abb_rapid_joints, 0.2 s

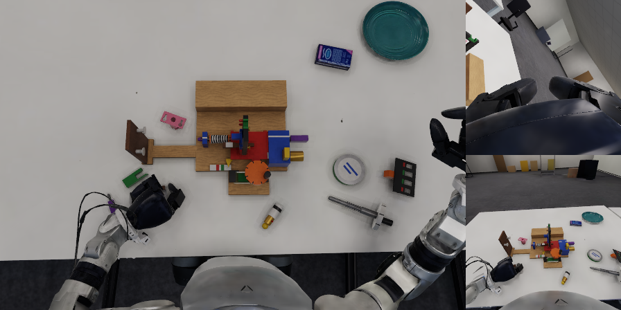R joints -16 -55 -26 -3 16 8 12, 317 -275 364, 57 82 -4, 46 -28 84, 13, tips -19 70 118, -18 98 117, -53 46 56. L joints 19 62 -28 -5 95 -4 45, 242 206 11, 64 11 -76, 17 -99 0, 49, tips 11 54 125, 16 119 124, 51 52 62. Camera 147 23 832, 22 1 -98, 3 -100 0
T_ROB_R: MoveAbsJ [-16.2,-55.0,-26.4,-2.8,16.0,8.2,12.2], vmax, fine, tool0;
T_ROB_R: g_MoveTo 13.2;
T_ROB_R: Set_thumb [-18.8,69.6,117.7];
T_ROB_R: Set_index [-18.2,98.3,117.4];
T_ROB_R: Set_middle [-52.6,46.4,55.8];
T_ROB_L: MoveAbsJ [19.1,61.8,-28.4,-5.3,95.3,-4.2,45.1], vmax, fine, tool0;
T_ROB_L: g_MoveTo 49.1;
T_ROB_L: Set_thumb [11.0,54.1,125.1];
T_ROB_L: Set_index [15.7,118.8,123.5];
T_ROB_L: Set_middle [50.8,52.1,61.7];

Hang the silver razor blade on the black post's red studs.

T_ROB_R: g_MoveTo 19.0;
T_ROB_R: Set_thumb [-18.7,69.9,117.6];
T_ROB_R: Set_index [-18.1,97.9,117.3];
T_ROB_L: MoveAbsJ [19.1,61.8,-28.6,-5.3,95.2,-4.0,45.1], vmax, fine, tool0;
T_ROB_L: g_MoveTo 55.4;
T_ROB_L: Set_thumb [10.8,54.7,125.1];
T_ROB_L: Set_index [15.5,118.3,123.5];
